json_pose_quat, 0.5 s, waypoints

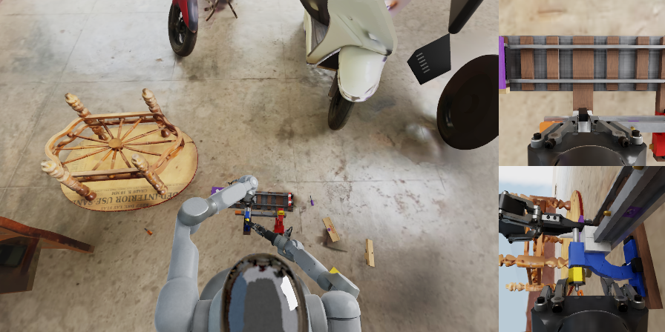R 439 41 111, 53 82 -20, -3 -22 -98, 48. L 534 41 126, -1 2 -100, -4 -100 -1, 14. Camera 46 17 1541, 47 1 -88, 0 -100 -1
{"right": {"position": [0.439, 0.041, 0.111], "rotation": [0.597, -0.752, 0.185, -0.206], "gripper": 0.048}, "left": {"position": [0.534, 0.041, 0.126], "rotation": [0.008, -1.000, 0.021, 0.007], "gripper": 0.014}}

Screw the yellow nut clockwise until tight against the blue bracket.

{"right": {"position": [0.439, 0.043, 0.122], "rotation": [0.446, -0.853, 0.141, -0.231]}, "left": {"gripper": 0.000}}
